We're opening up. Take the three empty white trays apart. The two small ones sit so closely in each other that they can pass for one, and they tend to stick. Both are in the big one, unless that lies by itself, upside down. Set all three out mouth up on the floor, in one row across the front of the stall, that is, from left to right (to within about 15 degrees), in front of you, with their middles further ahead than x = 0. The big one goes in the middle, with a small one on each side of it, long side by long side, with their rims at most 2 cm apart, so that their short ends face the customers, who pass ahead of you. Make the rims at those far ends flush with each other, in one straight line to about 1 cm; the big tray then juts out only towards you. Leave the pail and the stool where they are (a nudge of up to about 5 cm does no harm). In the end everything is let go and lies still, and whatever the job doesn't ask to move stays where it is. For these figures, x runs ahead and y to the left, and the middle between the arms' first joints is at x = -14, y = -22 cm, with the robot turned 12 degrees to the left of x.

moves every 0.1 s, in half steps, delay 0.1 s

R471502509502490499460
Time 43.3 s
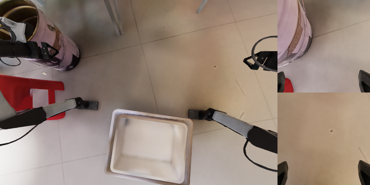C583 R627605299509587548599495491098 L377602315500587549600503496098

R443506519502480499460
R422508525502474499463
R446508516502484499481
R447510513502486499491
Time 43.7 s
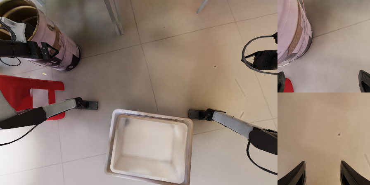C583 R617605302503587549600495503045 L377602315500587549600503496098

R437512515502484499500
R420510515504478500500
R448506510502486499500
R448508504502486499500
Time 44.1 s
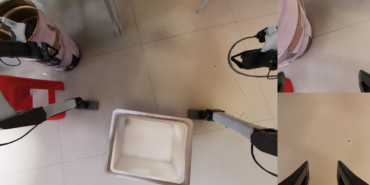C583 R605606304497586551599494516040 L377602315500587549600503496098

R437508504502484499500
R420512505503478501500
R445510503502488499500
R445512498502488499500
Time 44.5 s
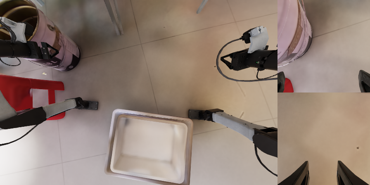C583 R594607305490585551596494528040 L377602315500587549600503496098

R436512496502484499500
R421514491503480501500
R446510494501488502500
R448510489500488500500
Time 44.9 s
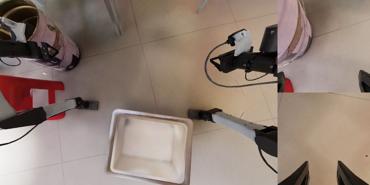C583 R582608303484584551592494539040 L377602315500587549600503496098

R438510486502484499500
R422514482503480501500
R447514487500488500500
R449514482500488500500
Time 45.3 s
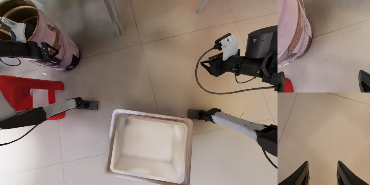C583 R571609300477583550587494549040 L377602315500587549600503496098

R441512477502486499500
R425514470503480501500
R450512479503488501500
R453512476500488500500
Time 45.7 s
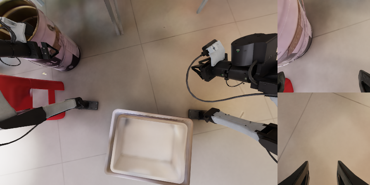C583 R560610296471583548581494559040 L377602315500587549600503496098

R446512468501486502500
R430512460503480501500
R452512472501488502500
R455512469500490500500
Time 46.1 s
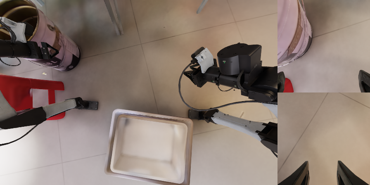C583 R550611289465582546574494567040 L377602315500587549600503496098

R450512462501488502500
R437514450503482501500
R459514467500488500500
R462514464500488500500
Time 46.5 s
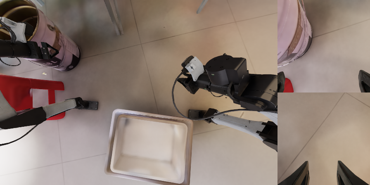C583 R541611282459581542566495575040 L377602315500587549600503496098

R456512455501486502500
R443514439502482504500
R462512459501490502500
R467512457501490502500
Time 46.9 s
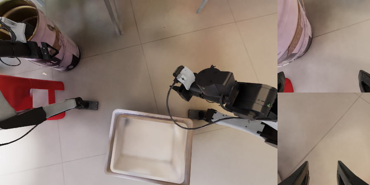C583 R533612273453580538558495581040 L377602315500587549600503496098

R464512450503488501500
R456512434501482502500
R471510456501488502500
R473510455501490502500
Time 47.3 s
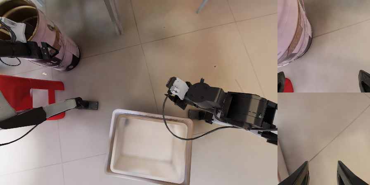C583 R526613264449579533549495587040 L377602315500587549600503496098

R468514444501488502500
R462512427501482502500
R476512451501490502500
R478514451501490502500
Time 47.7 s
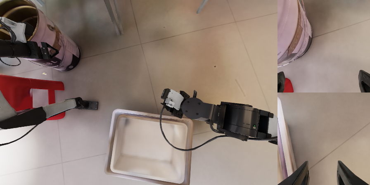C583 R521614253444578528540496592040 L377602315500587549600503496098

R477516443501488502500
R472516425501482502500
R474526424501482502500
R475536428501484502500
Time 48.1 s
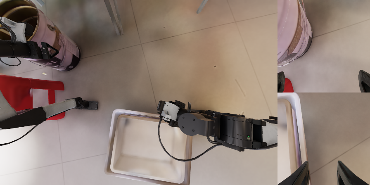C583 R516615241440577522530497595040 L377602315500587549600503496098

R479542437500486500500
R488532460499492498500
R491532471499494498500
R488534475500494500500
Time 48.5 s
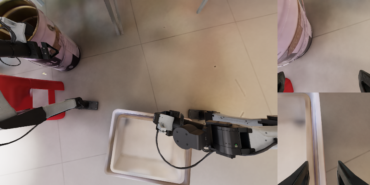C583 R513620231437576516521497598040 L377602315500587549600503496098

R489536472502494499500
R492534475501494497500
R494528481
R494524485501498497500
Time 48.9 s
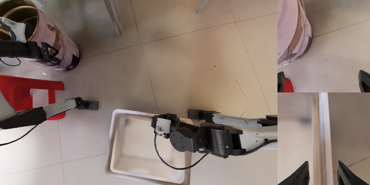C583 R512624227437576513517497599040 L377602315500587549600503496098

R495522487502498499500
R493522488500498500500
R495522489500498500500
R495522489501498497500
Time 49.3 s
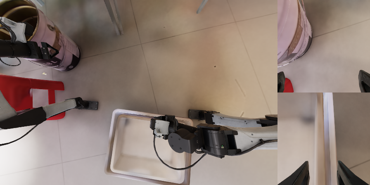C583 R511626225436576512515497599040 L377602315500587549600503496098

R498518490
R498514494
R498510496
R499508498
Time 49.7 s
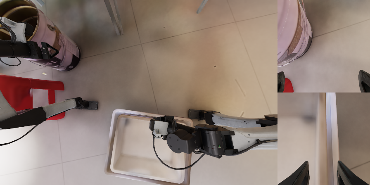C583 R510628224437577511514497599040 L377602315500587549600503496098

R499508498
R499508498
R499508498
R500506500
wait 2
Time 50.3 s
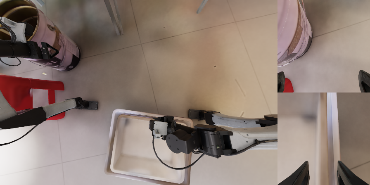C583 R510629223437577511514496599040 L377602315500587549600503496098

hold
hold
R499520498500500500492
R498538496500498500492
R503540497
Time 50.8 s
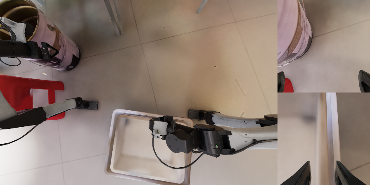C583 R510630223436576512514497599034 L377602315500587549600503496098

R505536496
R503528497
R503526497
R501522497
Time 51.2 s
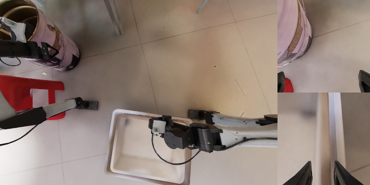C583 R510637223437577511514496599033 L377602315500587549600503496098

R499516498
R502516499
R502518499
R502518499
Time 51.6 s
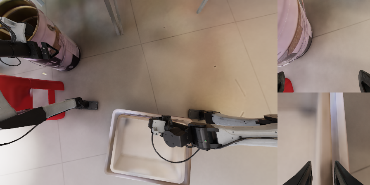C583 R510640223437577511513496599033 L377602315500587549600503496098

R500514500
R500508500
hold
hold
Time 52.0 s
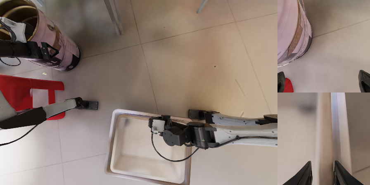C583 R510642222437577511513496599033 L377602315500587549600503496098

hold
R501500502500500500467
R501500502500500500467
R500500500498498501481
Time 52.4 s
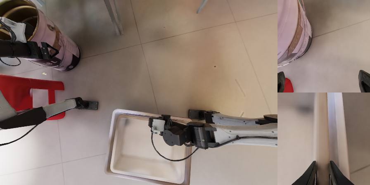C583 R510642223437576513514495599020 L377602315500587549600503496098

R500500500496498502481
R500500500498498501481
R502500499
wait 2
R502486499490498502490
R501470497484498502490
R500456496480498504490
R500440496476498505490
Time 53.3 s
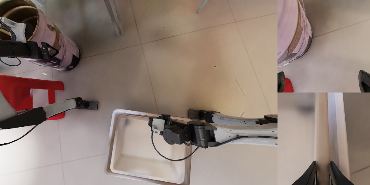C583 R510642223437577510514499599019 L377602315500587549600503496098

R496424495475498508490
R493412492474498511490
R486414493481498516490
R482420492486498519490
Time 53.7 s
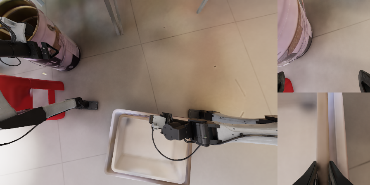C583 R513641224442581503515507599018 L377602315500587549600503496098

R482426492490500519490
R482426492490500519490
R483426494491500521490
R483426494491500521490
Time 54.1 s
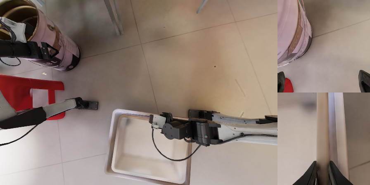C583 R513640223442581501515509599018 L377602315500587549600503496098

R483430494492500518490
R483434494492500518490
R484444493492500518490
R490460496494500513490
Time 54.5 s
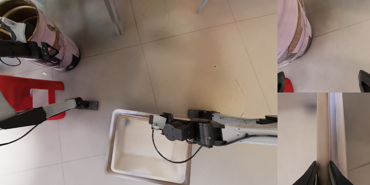C583 R511635223439579500514511598018 L377602315500587549600503496098

R492478497497502508490
R495492498
hold
hold
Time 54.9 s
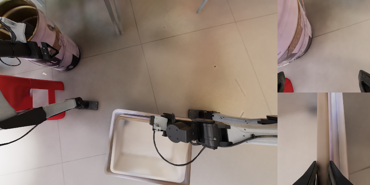C583 R511631223436577498513513598018 L377602315500587549600503496098

hold
hold
hold
R500502504
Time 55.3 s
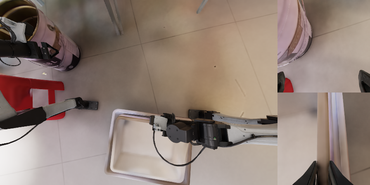C583 R510631222435576498515515598018 L377602315500587549600503496098

R502504504
R502504504
R502518506510498498490
R500532506516498498490
R502544506522498495490
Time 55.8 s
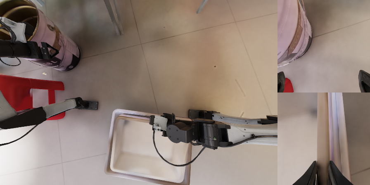C583 R510630222435576497514515598018 L377602315500587549600503496098

R508558510525502492490
R516572517527504487490
R518572518524504484490
R519578520523504482490
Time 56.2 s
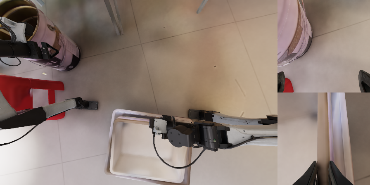C583 R508629220430572499512512598018 L377602315500587549600503496098

R519584520524504479490
R521588520526504479490
R521592520527504476490
R523596519527504476490
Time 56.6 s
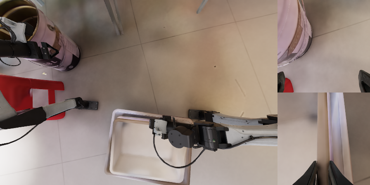C583 R507629221429570502512510599018 L377602315500587549600503496098

R523596519524504473490
R525594518521504472490
R525592518521502472490
R525592518521502472490
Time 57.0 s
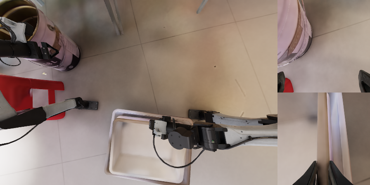C583 R507630221428569504513507599018 L377602315500587549600503496098

R525592518519502473490
R526592517518502471490
R526590517518502471490
R522578513515502474490
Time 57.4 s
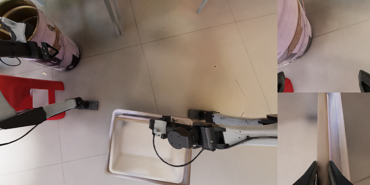C583 R507633222429570507514504599018 L377602315500587549600503496098

R517556506510500481490
R513538501506496487490
R513532499504496488490
R512528497502496488490
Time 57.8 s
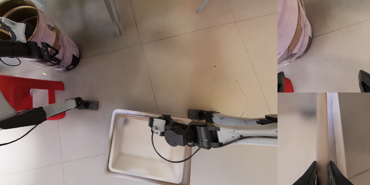C583 R509638224433573512516499599019 L377602315500587549600503496098

R507518495501494493490
R504512494500494496490
R504510494500494496490
R504510494500494496490
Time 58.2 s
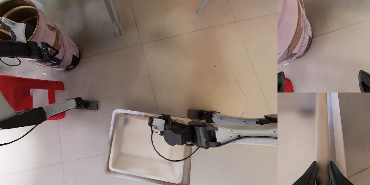C583 R509640224435575513517498599019 L377602315500587549600503496098

R504506494501494497490
R504504494
R504502494
R504502494
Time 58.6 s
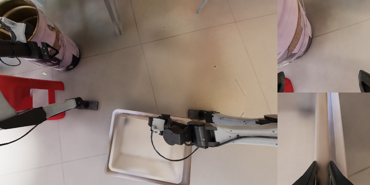C583 R509641224435575513516497599019 L377602315500587549600503496098

R505502496
R503500497
R503500497
R503502497
R503500497
R503500497
R503500497
R503500497
R503502497
R503500497
R502502495499498498514
R501504493499498498510
R501508493497500499507
R480484504490514513500
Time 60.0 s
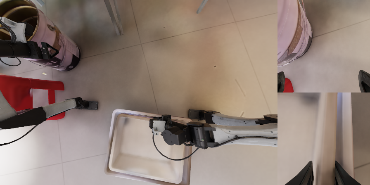C583 R513645222440579512507491599029 L377602315500587549600503496098

R481490506486518514500
R479494506484520513500
R481494506483520511500
R481492508483522511500
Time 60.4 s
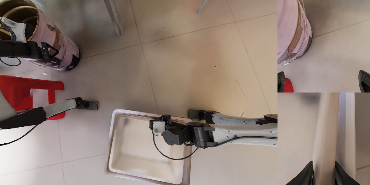C583 R512646222439578512504489599028 L377602315500587549600503496098

R482490509482522509500
R482490509482522509500
R482490509482522509500
R482490509482522509500
R484490509482522509500
R484490509482522509500
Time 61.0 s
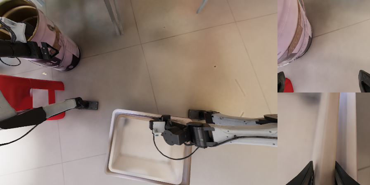C583 R512646222438578511504489599028 L377602315500587549600503496098

R485488506484520509500
R488488507485518506500
R490488506488516507500
R490486506490514506500
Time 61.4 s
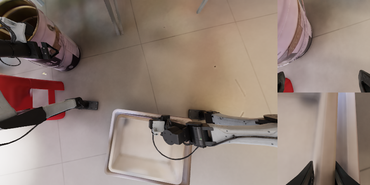C583 R511646222438577511508492599028 L377602315500587549600503496098

R492486507493512505500
R494486507495510504500
R494486507498506505500
R494484507
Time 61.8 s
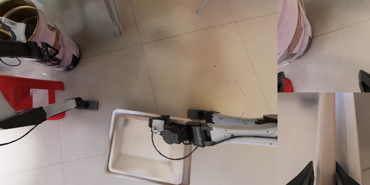C583 R511647221438578510512497599028 L377602315500587549600503496098

R496484506
R496486506
R496486506
R496484506
R497482508
R496482506
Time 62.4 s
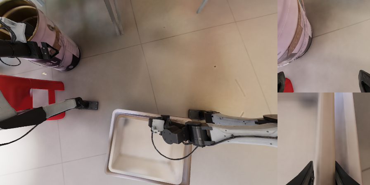C583 R511646222437577510513498599028 L377602315500587549600503496098

R498486505
R499488503
R501490502
R501490502
R501490502
R501490502
R500492500
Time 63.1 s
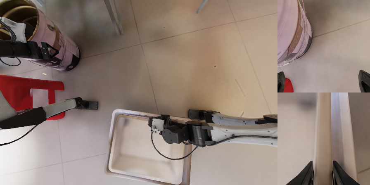C583 R510645223437577511514498599028 L377602315500587549600503496098

R501496497
R500500496
R500500496
R500502494
R500502494
R500502496
R500502496
R500500496
R500500496
R500502496
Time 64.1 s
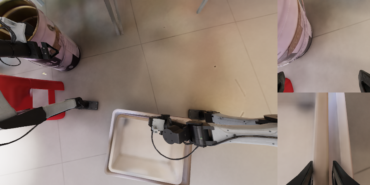C583 R510644223436576512514497599028 L377602315500587549600503496098

R500500496499500498472
R501500497499500498472
R501502502502500499480
R499502503502500499480
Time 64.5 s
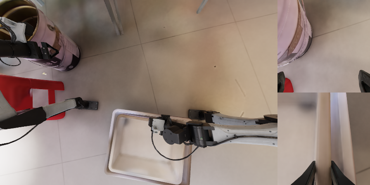C583 R510644222436576510514498599021 L377602315500587549600503496098

R499502503502500499480
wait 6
R500484500494500500490
R500468500486500502490
R501456497480500504490
R501448497474500506490
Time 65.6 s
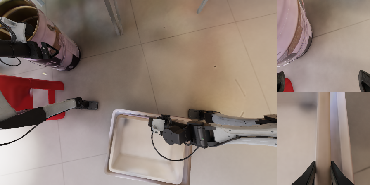C583 R510642223437577509514500599020 L377602315500587549600503496098

R502438495471500508490
R499426492468500511490
R498434490475500512490
R491440484476502516490
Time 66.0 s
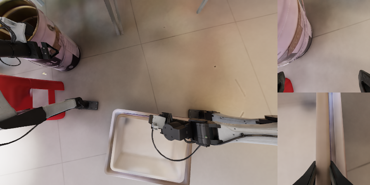C583 R512639224441580504514506599018 L377602315500587549600503496098

R489442483477504518490
R489442483477504518490
R489444483477504518490
R489444483477504518490
R489444483477504518490
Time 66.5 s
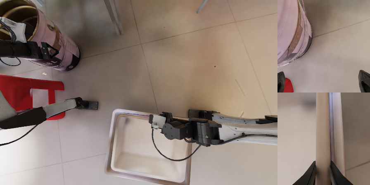C583 R512639224441581503514507599018 L377602315500587549600503496098

R489448483481504516490
R491462484484504513490
R494484490490502506490
R495498493
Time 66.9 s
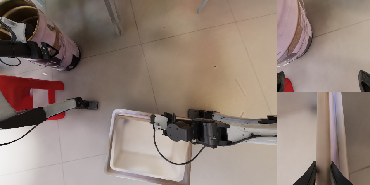C583 R511632223435576498515516598018 L377602315500587549600503496098

R497504497
R498506501
R499508503
R500510504
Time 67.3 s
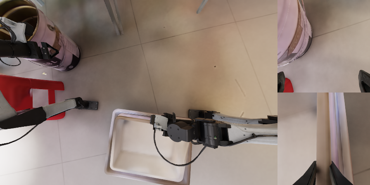C583 R511631222434575496515519597018 L377602315500587549600503496098

R502510504
R502510504
R501510502
R501510502
R502510504
R502510504 L528504510500508494460
R502510504 L558510520498516486460
R502510504 L579514529498522479460
R502510504 L589516528497522476460
